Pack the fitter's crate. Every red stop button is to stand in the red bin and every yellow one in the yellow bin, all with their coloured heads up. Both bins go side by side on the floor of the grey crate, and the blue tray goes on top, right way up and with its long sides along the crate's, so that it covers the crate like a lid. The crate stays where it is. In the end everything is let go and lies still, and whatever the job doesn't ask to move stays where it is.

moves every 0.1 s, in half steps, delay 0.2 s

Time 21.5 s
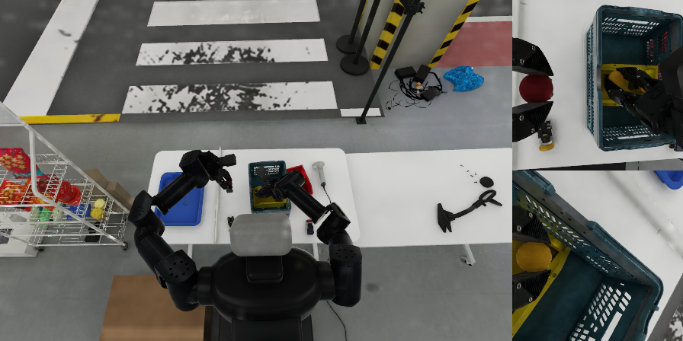C561 R496850413469588537577500563033e566763332 L460812404534594502506500400033e400737328

R505516502
R501514497
R501508497500498500514
R500506496500498500514
R503506496500500500511
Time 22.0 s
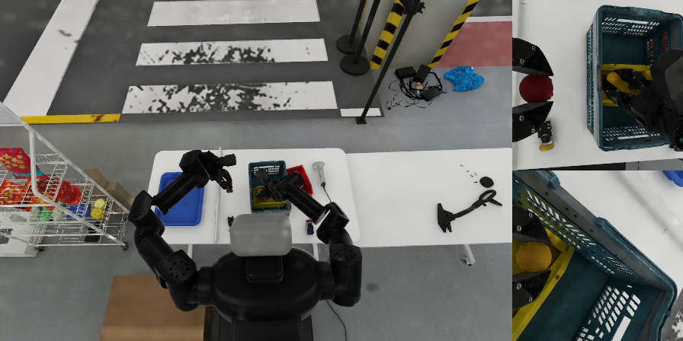C561 R496854413470588537577500563033e565763333 L460812404534594502506500400033e400737328

R501504497500500500506
R503504496
R504504498
R502504499
hold
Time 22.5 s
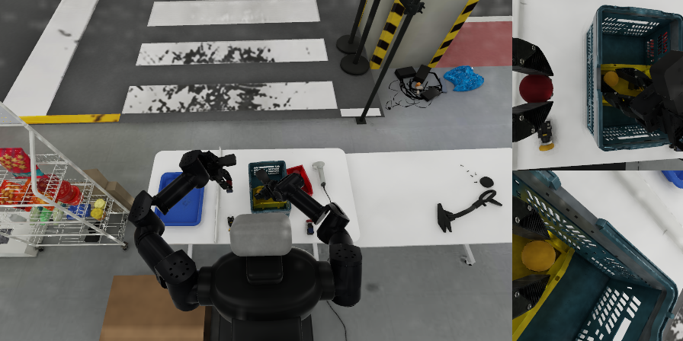C561 R496854413469588537577500564045e566763332 L460812404534594502506500400033e400737328

hold
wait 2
R508518498500500500519
R517534498500500500519
R516530501500500500515
R511512508502500499507
